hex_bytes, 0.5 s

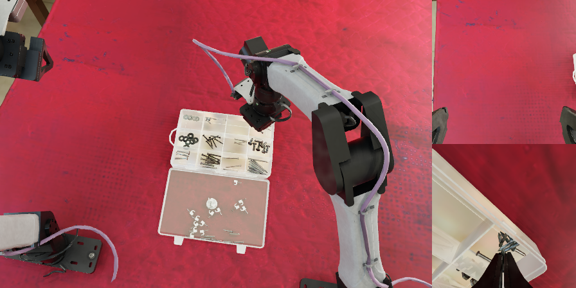R 112 805 421, 2 100 0, 79 -1 61, 1. L -339 523 402, 10 88 47, 98 0 -19, 90. Camera 840, 0 91 42, 100 0 0

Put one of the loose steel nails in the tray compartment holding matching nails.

7FD8087F780A803800D58800800800800800800000
